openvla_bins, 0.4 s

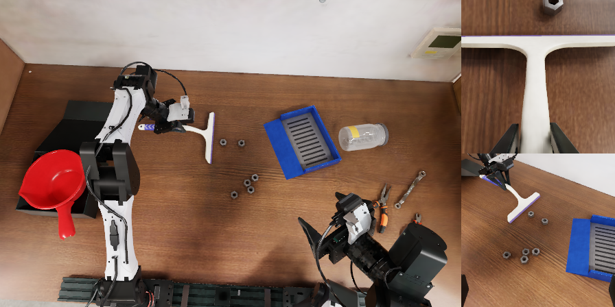R 189 119 603, -47 -53 71, 85 -49 20, 95. L -154 -83 937, 53 34 77, -3 92 -38, 21. Camera 901, 1 -38 -92

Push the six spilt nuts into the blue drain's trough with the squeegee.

128 128 128 128 128 128 255 129 128 129 129 128 128 0
